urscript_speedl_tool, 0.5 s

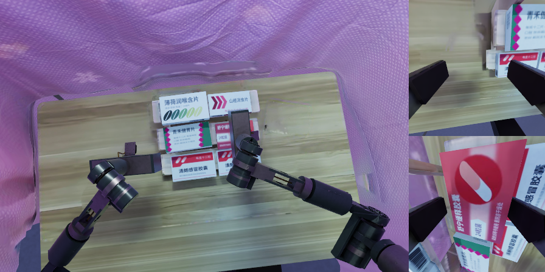R 90 971 208, -3 95 30, 11 30 -95, 80. L -176 933 125, 9 97 20, 99 -11 8, 80. Camera 1099, 0 98 21, 100 0 0

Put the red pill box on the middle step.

speedl(in_tool([0.039, 0.021, -0.140, 0.00, 0.00, 0.00]), a=5) # right
rq_move(0) # right
speedl(in_tool([0.000, 0.000, 0.000, 0.00, 0.00, 0.00]), a=5) # left
rq_move(0) # left
